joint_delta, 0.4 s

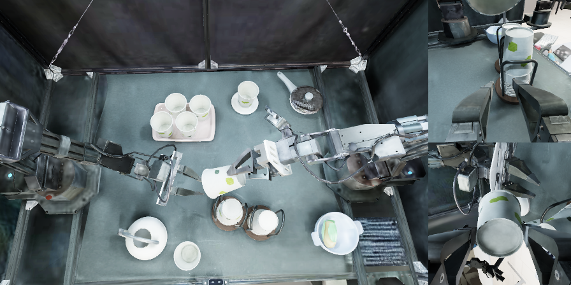R joints 5 -23 35 0 20 96, -50 -53 272, -9 84 -54, -4 -54 -84, 49. L joints 4 9 56 25 -56 -10, -53 34 124, -30 -93 -19, -95 30 0, 25. Camera -175 9 838, 34 -2 -94, -4 -100 1

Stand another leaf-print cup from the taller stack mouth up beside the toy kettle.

R455508702501007463495 L559304547476512468501
